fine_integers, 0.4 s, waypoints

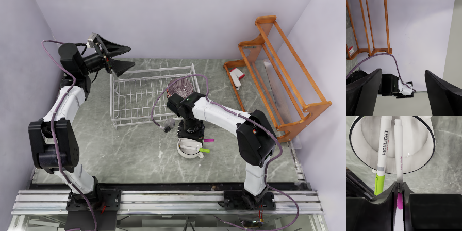R 236 -112 89, -4 -11 -99, 99 -16 -2, 9. L 416 165 376, 50 -86 7, -2 7 100, 70. Camera -181 36 967, 52 -4 -85, -1 -100 4
23556,-11217,8876,23488,19926,-1501,882,41644,16520,37627,14608,4045,4088,6995

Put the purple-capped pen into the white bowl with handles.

23974,-11081,7792,23373,19407,-1508,228,41638,16514,37618,14612,4066,4071,6938
